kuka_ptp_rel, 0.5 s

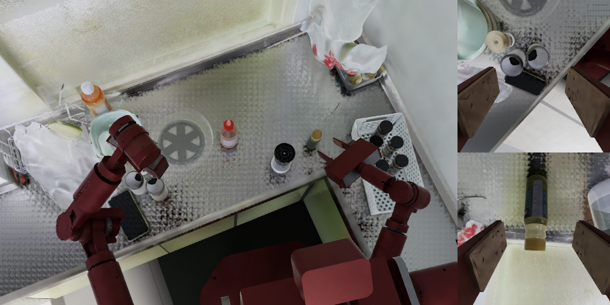R joints 105 -116 -66 -114 13 80 123, 432 -216 101, 70 34 -63, -45 89 -2, 53. L joints 3 78 -40 -82 -74 126 -16, 452 307 256, -1 0 -100, -71 -71 1, 54. Camera 66 167 1497, 29 -6 -96, -22 -98 0

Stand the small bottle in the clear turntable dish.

R: PTP_REL {A1 -0.91, A2 2.87, A3 -2.92, A4 2.58, A5 1.26, A6 -3.79, A7 4.49}
R: GRIP(52.2)
L: GRIP(52.5)
